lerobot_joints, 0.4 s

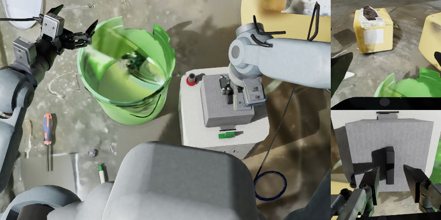R joints -111 -77 59 107 -10 28 -25, 433 -102 386, 10 3 -99, -30 95 0, 34. L joints 79 -46 -52 -121 -46 36 10, 534 322 519, 92 -27 -30, -28 -96 0, 101. Camera -5 9 1450, 32 5 -95, 16 -99 0
{"right_j1.pos": -111.2, "right_j2.pos": -76.6, "right_j3.pos": 58.9, "right_j4.pos": 107.1, "right_j5.pos": -10.5, "right_j6.pos": 28.2, "right_j7.pos": -25.4, "right_grip.pos": 34, "left_j1.pos": 79.2, "left_j2.pos": -46.2, "left_j3.pos": -51.8, "left_j4.pos": -121.0, "left_j5.pos": -46.0, "left_j6.pos": 35.8, "left_j7.pos": 9.8, "left_grip.pos": 100}

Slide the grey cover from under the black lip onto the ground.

{"right_j1.pos": -115.8, "right_j2.pos": -74.9, "right_j3.pos": 61.3, "right_j4.pos": 104.8, "right_j5.pos": -10.2, "right_j6.pos": 26.5, "right_j7.pos": -29.4, "right_grip.pos": 34, "left_j1.pos": 79.2, "left_j2.pos": -46.2, "left_j3.pos": -51.8, "left_j4.pos": -121.0, "left_j5.pos": -46.0, "left_j6.pos": 35.8, "left_j7.pos": 9.8, "left_grip.pos": 100}
